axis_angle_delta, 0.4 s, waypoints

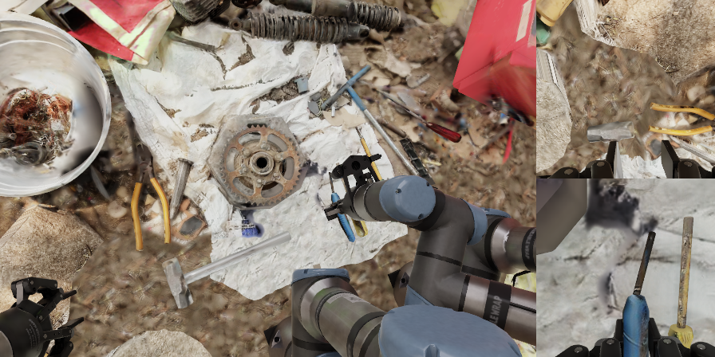R 285 -28 48, 1 0 -100, 2 -100 0, 23. L 306 531 249, 0 -26 -96, 100 -8 2, 42. Camera 365 302 899, 5 -22 -98, -34 -92 19

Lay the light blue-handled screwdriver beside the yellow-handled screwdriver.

right position: 0.0 0.0 -1.2; gripper: 0.0
left position: 0.0 0.0 0.0; rotation: -0.86 -0.18 -0.48 0.1; gripper: 4.2
